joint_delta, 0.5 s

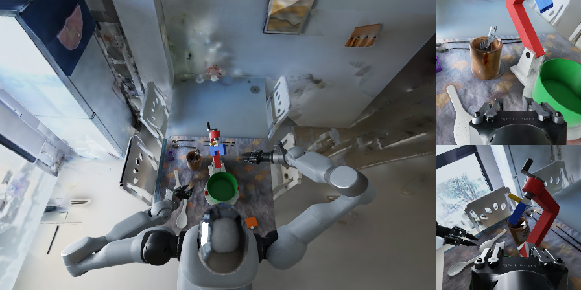R joints 72 52 -142 103 116 10 -45, 478 -114 322, 21 84 -50, 87 -40 -30, 38. L joints 108 -18 -28 -139 -74 18 -28, 359 172 143, 67 -36 -65, -34 -93 16, 35. Camera -87 26 1425, 50 -1 -87, 3 -100 2

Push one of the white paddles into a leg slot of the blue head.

R500429472519392610513501 L345474634482337619292506
